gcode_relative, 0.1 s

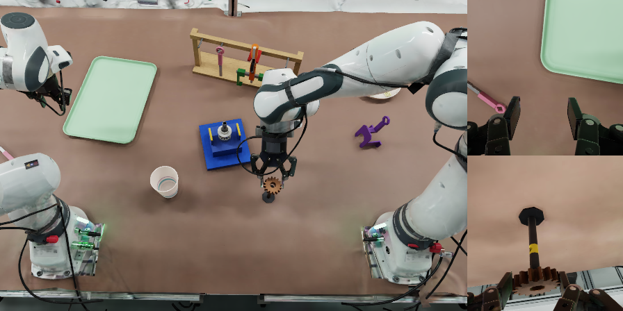R 121 -128 114, -71 -1 -71, -7 -99 9, 57. L 352 577 180, -2 21 -98, -4 -98 -21, 51. Camera -262 6 1100, 44 -1 -90, 1 -100 2

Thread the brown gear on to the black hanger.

T1 G91 G1 X0.0 Y0.0 Z0.0 A0.0 B0.0 C0.0 S17.0
T2 G91 G1 X-12.4 Y21.3 Z-12.0 A-1.1 B-0.6 C5.7 S51.0
